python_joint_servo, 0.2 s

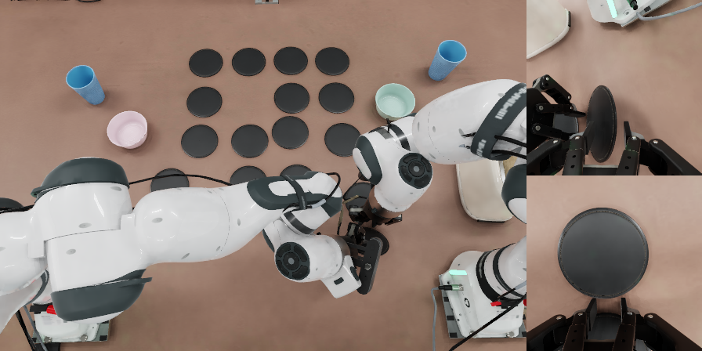R joints 66 22 -17 -141 -152 201 -149, 158 -259 11, -5 2 -100, -13 -99 -1, 36. L joints -91 43 12 -103 64 181 -38, 76 -223 60, 19 -57 -80, -89 24 -38, 42. Camera -90 17 1032, 36 1 -93, -1 -100 -2
right.servo_j([1.157, 0.377, -0.296, -2.460, -2.645, 3.516, -2.592])
right.gripper.move(0.036)
left.servo_j([-1.589, 0.742, 0.207, -1.803, 1.125, 3.160, -0.660])
left.gripper.move(0.042)

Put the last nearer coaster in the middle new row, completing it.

right.servo_j([1.174, 0.387, -0.294, -2.468, -2.645, 3.513, -2.581])
left.servo_j([-1.896, 0.824, 0.522, -1.739, 1.302, 3.142, -0.935])
